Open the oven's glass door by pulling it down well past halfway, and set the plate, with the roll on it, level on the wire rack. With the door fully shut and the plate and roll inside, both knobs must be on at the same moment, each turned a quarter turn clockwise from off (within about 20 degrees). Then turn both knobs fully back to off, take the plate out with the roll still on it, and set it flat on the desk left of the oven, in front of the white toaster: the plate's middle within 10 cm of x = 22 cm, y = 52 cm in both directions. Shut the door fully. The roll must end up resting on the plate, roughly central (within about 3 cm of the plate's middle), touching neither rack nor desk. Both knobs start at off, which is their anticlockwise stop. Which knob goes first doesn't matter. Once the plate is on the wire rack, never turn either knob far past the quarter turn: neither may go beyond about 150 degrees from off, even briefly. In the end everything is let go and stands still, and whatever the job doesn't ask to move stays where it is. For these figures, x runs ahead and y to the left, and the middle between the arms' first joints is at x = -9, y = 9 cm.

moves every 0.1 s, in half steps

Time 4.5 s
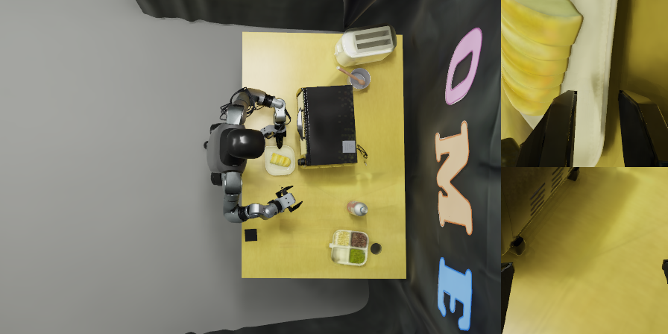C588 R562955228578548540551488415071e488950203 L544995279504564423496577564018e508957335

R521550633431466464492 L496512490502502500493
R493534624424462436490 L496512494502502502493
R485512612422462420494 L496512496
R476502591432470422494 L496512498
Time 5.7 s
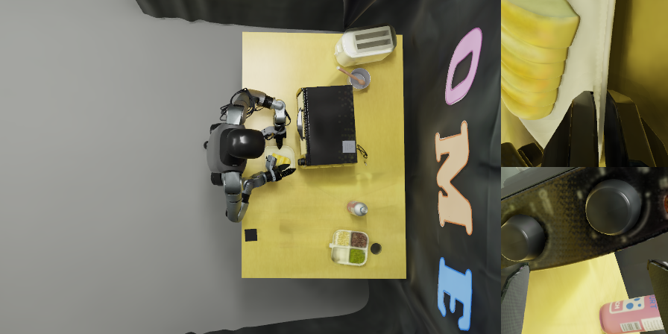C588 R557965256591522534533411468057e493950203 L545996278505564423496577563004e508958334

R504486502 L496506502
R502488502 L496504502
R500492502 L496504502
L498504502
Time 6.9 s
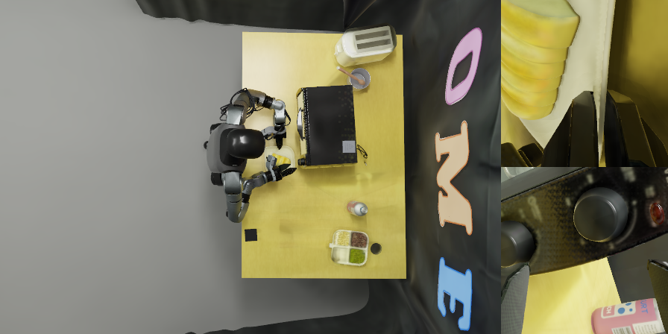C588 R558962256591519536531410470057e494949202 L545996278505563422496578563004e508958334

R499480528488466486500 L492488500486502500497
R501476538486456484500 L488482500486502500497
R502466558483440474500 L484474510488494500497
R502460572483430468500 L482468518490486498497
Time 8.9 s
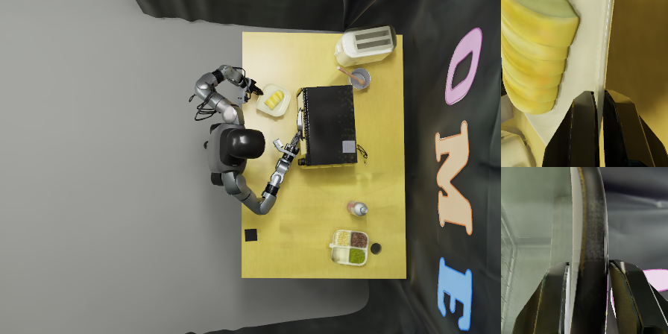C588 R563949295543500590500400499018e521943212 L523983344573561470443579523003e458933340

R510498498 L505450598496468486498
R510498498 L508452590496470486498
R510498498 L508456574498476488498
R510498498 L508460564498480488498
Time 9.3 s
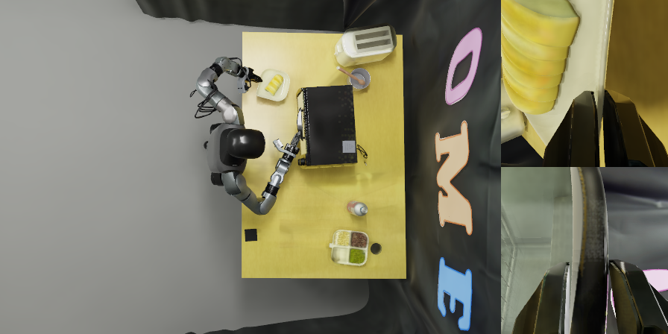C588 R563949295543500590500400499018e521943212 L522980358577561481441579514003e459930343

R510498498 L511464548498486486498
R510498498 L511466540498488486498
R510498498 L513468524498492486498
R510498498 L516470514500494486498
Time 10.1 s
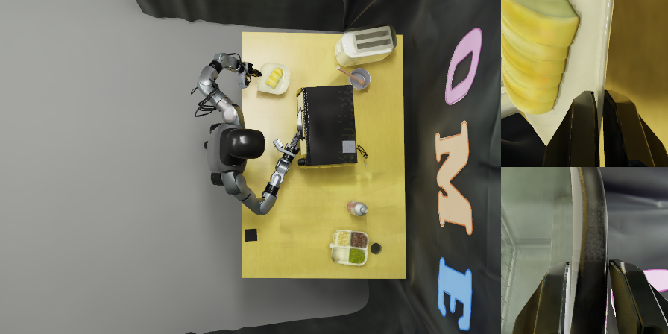C588 R563949295543500590500400499018e521943212 L522977364579560485441580511003e461929344

R510498498 L512478506498498488498
R510498498 L508488502498498492498
R510498498 L502494502
R510498498
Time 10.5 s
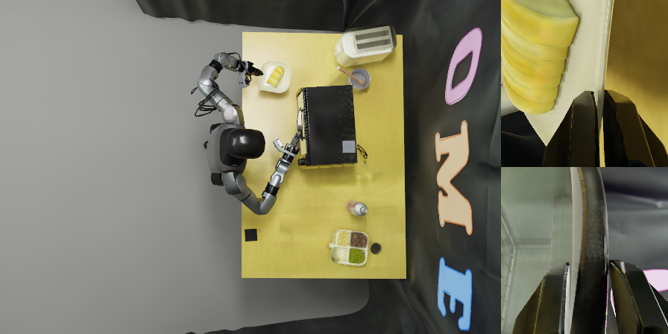C588 R563949295543500590500400499018e521943212 L523975364581556485444583510003e461929344

R510498498
R510498498
R510498498
R510498498
R502500498500502494506
R492500498500502488500
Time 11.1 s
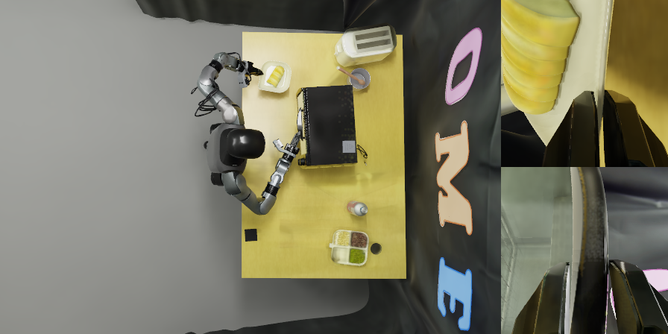C588 R563949295543499590499400499018e520944212 L523975364582556485445583509003e461929344

R478504495501502478500
R464508495499502474500
R452514495501502464500
R442518494501502456500
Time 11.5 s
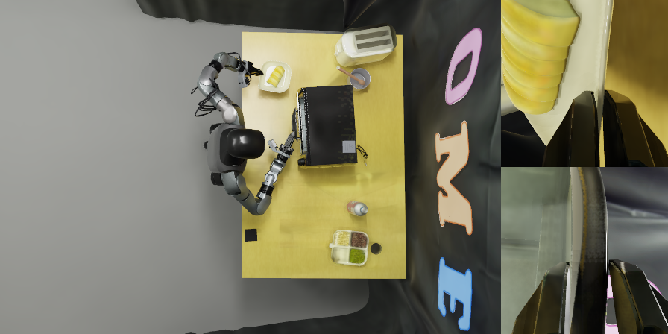C588 R556950294543490590482402498018e516947211 L523975364582556485445583509003e461929344

R438526494501502450500
R436532494499502446500
R438540494499500444500
R440544496499500444500
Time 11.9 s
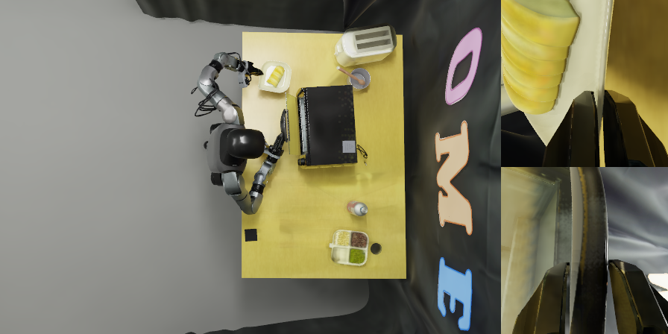C588 R546955294539478589456410497018e509952212 L523975364582556485445583509003e461929344

R450542487499498456509
R457538479501496468500
R471522457500492502528
R482510441499488530529
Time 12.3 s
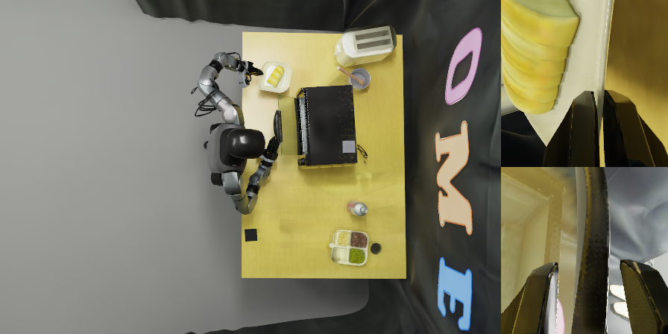C588 R538962288532473591441419497037e504954211 L523975364582556485445583509003e461929344

R483506444497486548522
R485506458495488552508
R491514468491486552500
R497520472487484552500
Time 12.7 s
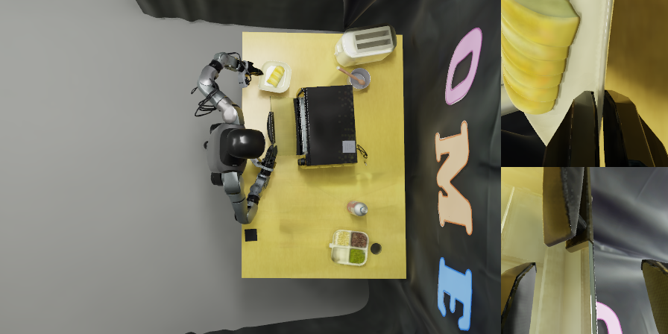C588 R536965280529489595467406500051e504945202 L523975364582556485445583509003e461929344

R500530482483480548500
R502536486479480545500
R500560492473480541495
R496580492469480539495
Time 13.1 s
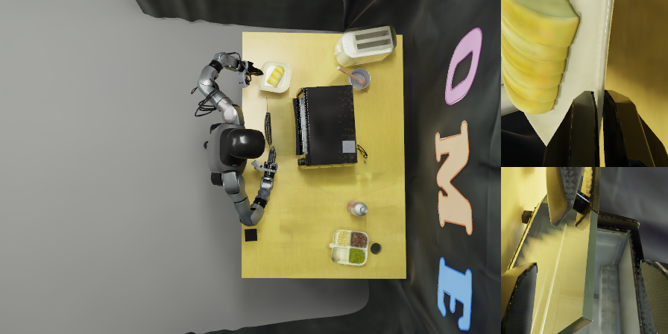C588 R536972278516510598489401511049e509940201 L523975364582556485445583509003e461929344

R498586494471484531492
R500582496475490525492
R504564494484496518492
R506546494490500512493
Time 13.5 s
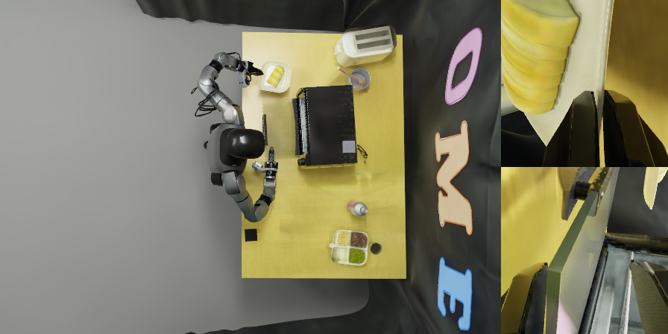C588 R534985278506525597500403525040e513942204 L523975364582556485445583509003e461929344

R508522496496502506495
R504508498
R504500498
R504498498
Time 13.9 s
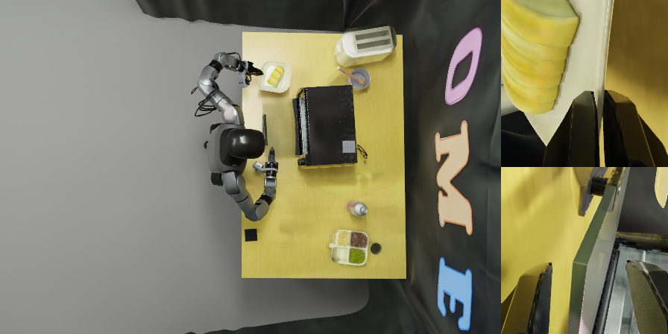C588 R535988278506527596502404527035e514943205 L523975364582556485445583509003e461929344

R504498498
R504498498
R504498498
R504498500
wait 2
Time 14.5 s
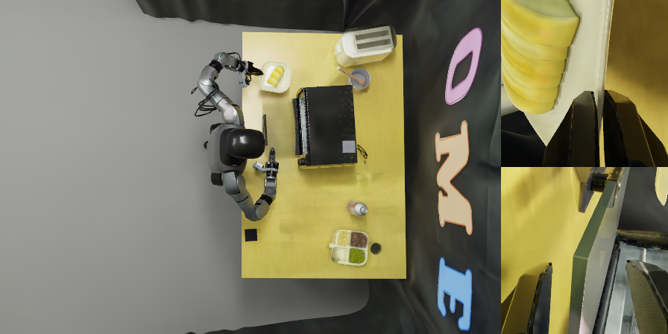C588 R535988277507527596503404527035e514943205 L523975364582556485445583509003e461929344

hold
hold
L502498492500506500498
L504496488500512500498
L507494476502520502498
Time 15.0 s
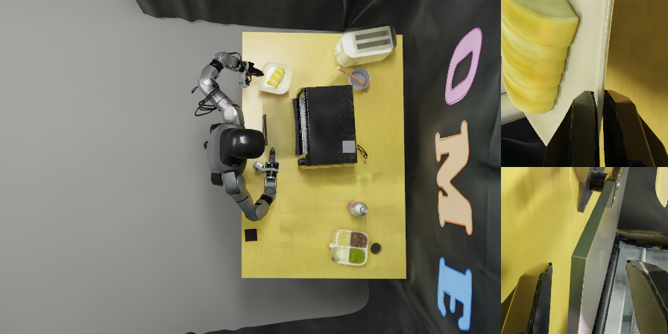C588 R535988277507527596503404527035e514943205 L524975363581556481445583512003e461928345

L509490470502524502498
L513488450500532500498
L514488434500536500498
L514492414500536500498
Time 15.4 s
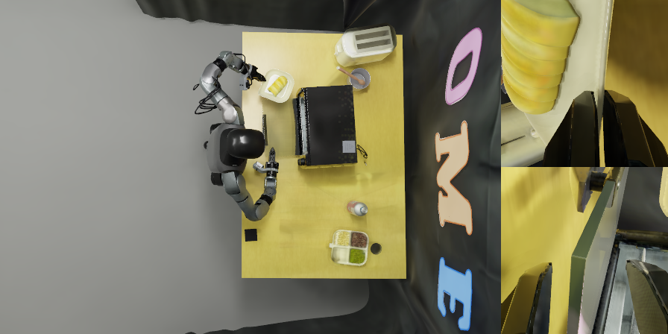C588 R536988277507527596503404527035e514943205 L527972354576556467449583522003e463928346

L517494402500536500498
L521496395500526500498
L525498393500516500498
L539498397498504498498
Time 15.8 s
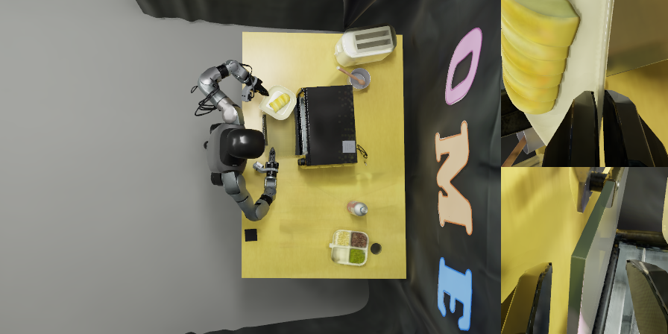C588 R535988277507527596503404527035e514943205 L530972339570556457452583530003e461928345

L555496401496500496498
L570496414496490496498
L576500422496484498498
L584502436496470502498
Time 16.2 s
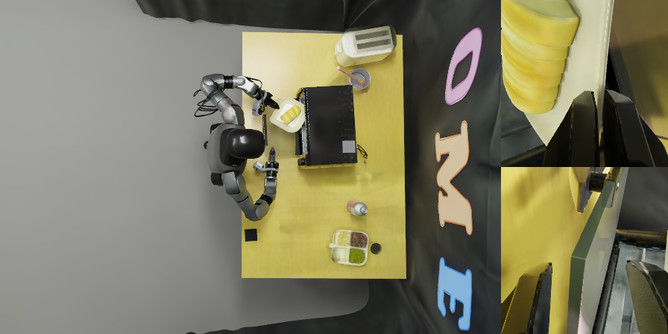C588 R535988277507527596503404527035e514943205 L544971322575553460454585526003e465938343

L587506446498460504498
L581510458500456506498
L573512462500458506498
L565512468500458504498
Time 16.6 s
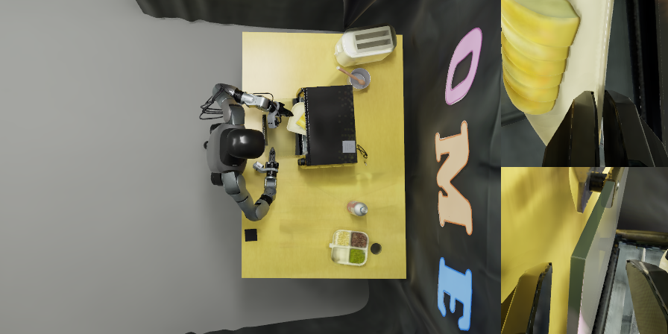C588 R535988277507527596503404527035e514943205 L560971315582553479448585511003e477955338

L561510470502458500498
L557510475504464498498
L555508479506468498498
L544506485506480498498e549526447
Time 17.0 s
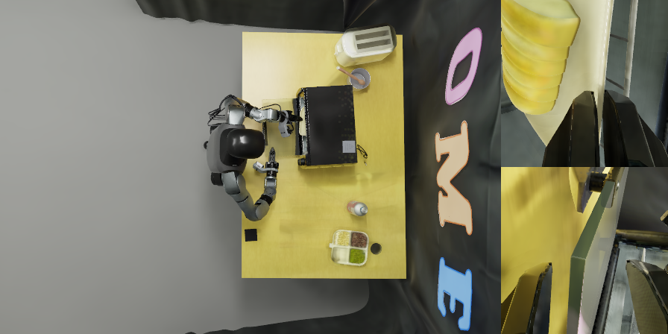C588 R535988277507527596503404527035e514943205 L570974311584554497446584499003e490965327

L536504491506488498498
L526504495504498500498
L522502495504500502498
L512500492
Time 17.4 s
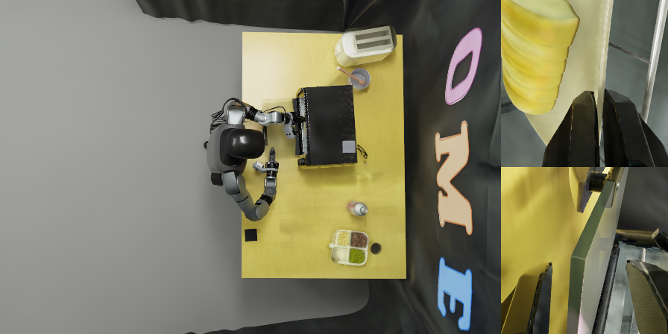C588 R535988277507527596503404527035e514943205 L575976311584554502446584498003e495966323

L504498490
L500496490500502504514
L502494490500504506506
L502492490500504504507
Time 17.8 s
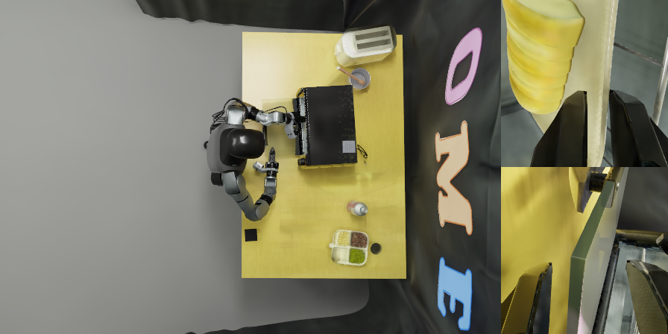C588 R535988277507527596503404527035e514943206 L576975311583556502444583499010e496966323

L502492490
L496490490500502500505
L490492490
L480490489
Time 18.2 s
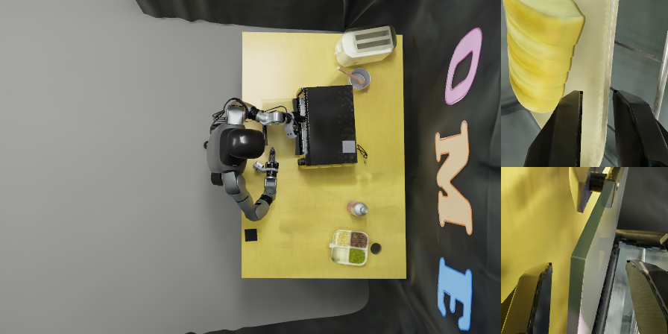C588 R535988277507527596503404527035e514943206 L575975311583556502444583498014e496966324

L476488489
L472482489
L470476489
L468476489500514492500
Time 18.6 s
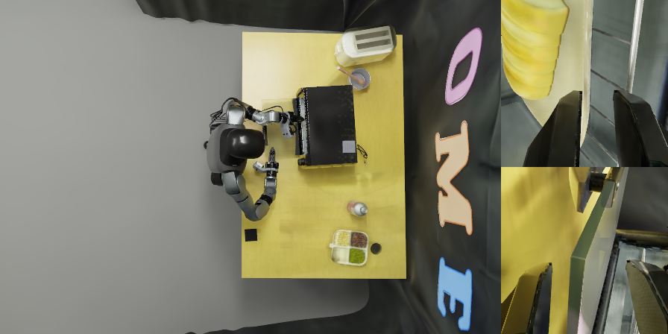C588 R535988277507527596503404527035e514943206 L569974311582557502443582499014e491965326

L468480489500528486500
L458480495497546478500
L448478499493556474500
L429472522489558474500
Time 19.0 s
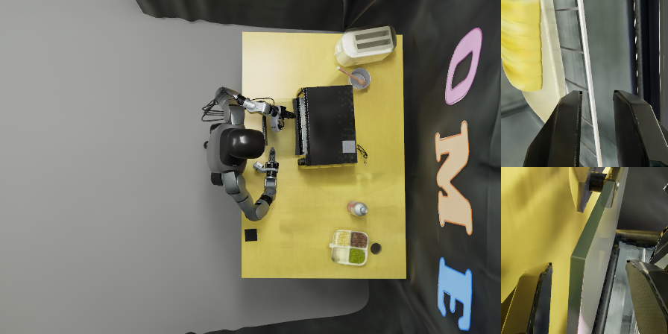C588 R535988277507527596503404527035e514943206 L560974315584551482451586514014e477955338

L419466542485554474500
L424466574485538478500
L437466594488526482500
L455474605494504488500
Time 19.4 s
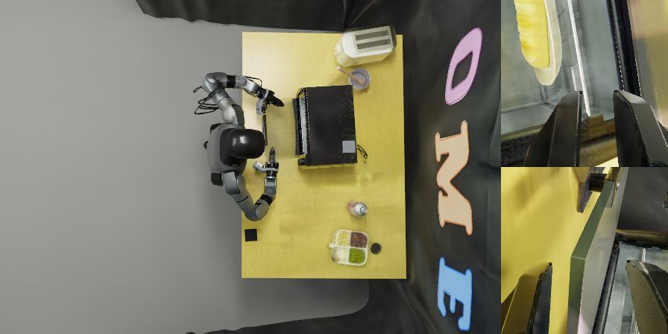C588 R535988277507527596503404527035e514943206 L546971329583541461463591517014e466935346

L463486607496490494500
L478492593498478496500
L484498582500474500500
L490500560500476500500
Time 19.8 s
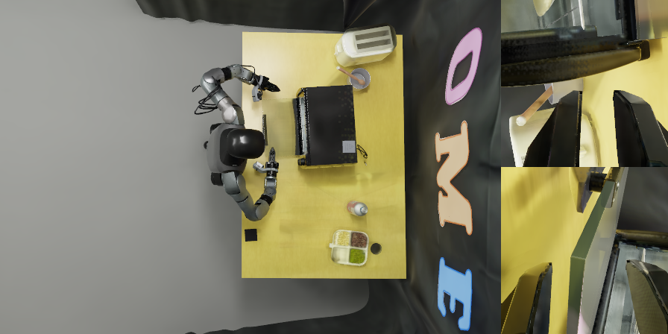C588 R535988277507527596503404527035e514943206 L542970345588538471464593512014e464931346

L493502544500480502500
L495504524500488502500
L498504512502494502500
L496506506
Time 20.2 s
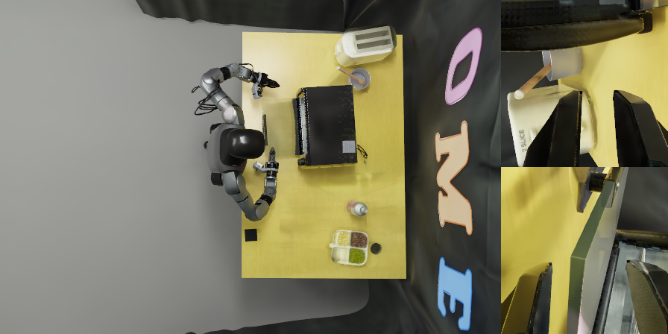C588 R535988277507527596503404527035e514943206 L542969349590537477464593509014e463931345

L496506504
L496506502
L496508502
L498506500
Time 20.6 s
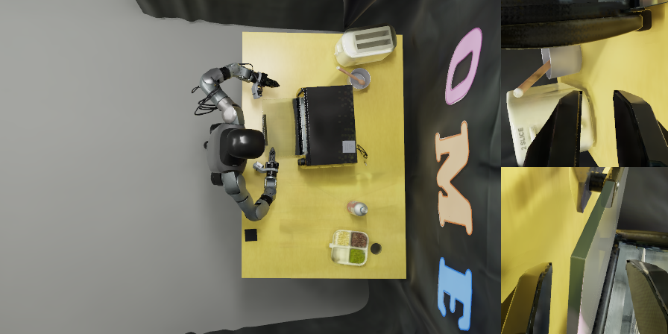C588 R535988277507527596503404527035e514943206 L542969349590538477464593509014e463931345

L498504500
hold
hold
hold
R500488500504498496500
